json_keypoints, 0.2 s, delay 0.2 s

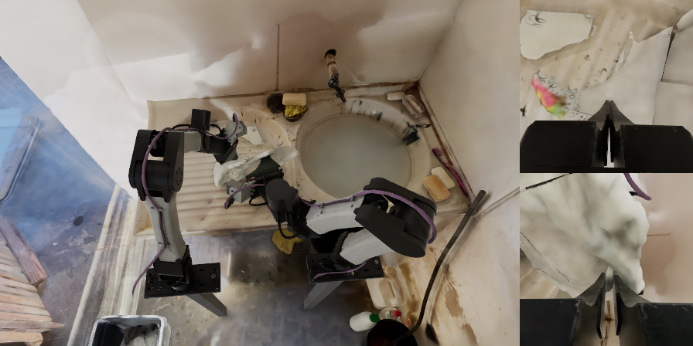R 284 -27 161, 93 36 -13, 17 -10 98, 9. L 408 65 6, 26 -71 -65, -92 -38 5, 0. Camera -184 13 894, 50 -3 -86, -8 -100 -2
{"right": {"points": [173.3, -70.4, 176.3, 281.8, -25.9, 146.9, 286.9, -28.9, 175.4]}, "left": {"points": [376.6, 150.3, 83.8, 398.4, 60.8, 6.3, 416.9, 68.5, 5.2]}}

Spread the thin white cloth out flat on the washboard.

{"right": {"points": [173.9, -70.9, 177.3, 283.1, -26.5, 152.6, 286.5, -28.6, 172.2]}, "left": {"points": [385.1, 161.6, 85.4, 424.5, 73.6, 13.3, 441.7, 83.8, 13.0]}}
